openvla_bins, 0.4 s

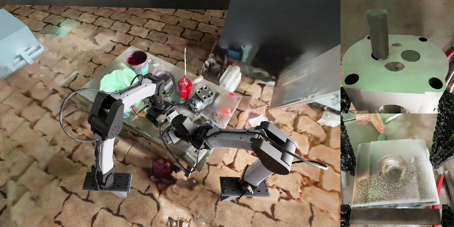R 1 69 898, -48 -13 87, 77 -54 34, 85. L -38 33 919, 17 67 72, 72 -59 37, 85. Camera 876, 1 -53 -85

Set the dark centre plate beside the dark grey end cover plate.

133 131 123 130 128 132 118 128 128 128 127 128 127 119
